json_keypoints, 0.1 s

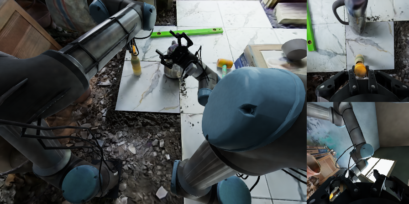R 540 -4 369, 30 81 50, 35 -58 73, 88. L 662 166 212, 0 0 -100, -100 4 0, 41. Camera 79 -2 752, 42 5 -90, 5 -100 -3
{"right": {"points": [503.7, -101.8, 309.1, 520.8, 27.0, 329.5, 558.6, -35.5, 408.5]}, "left": {"points": [662.2, 165.8, 332.2, 631.2, 167.1, 212.3, 692.5, 164.9, 212.1]}}

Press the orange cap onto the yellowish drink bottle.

{"right": {"points": [503.7, -101.8, 309.2, 520.8, 26.9, 329.7, 558.7, -35.5, 408.4]}, "left": {"points": [662.7, 160.6, 319.0, 652.0, 161.2, 199.0, 672.9, 160.5, 198.9]}}
